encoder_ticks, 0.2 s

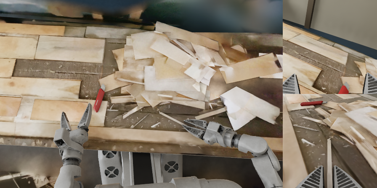R joints -135 -39 34 -125 21 -3 53, 270 -226 43, 43 69 -58, 85 -53 0, 17. L joints 142 -18 -10 -167 -17 31 -11, 344 272 177, 92 3 -40, 16 -94 29, 119. Camera 86 14 1151, 30 -3 -95, -7 -100 1
518,1599,2432,628,2287,2010,2653,17,3663,1845,1933,152,1856,2397,1927,119

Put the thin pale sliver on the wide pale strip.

528,1596,2421,636,2281,2017,2650,17,3663,1845,1933,152,1856,2397,1927,119
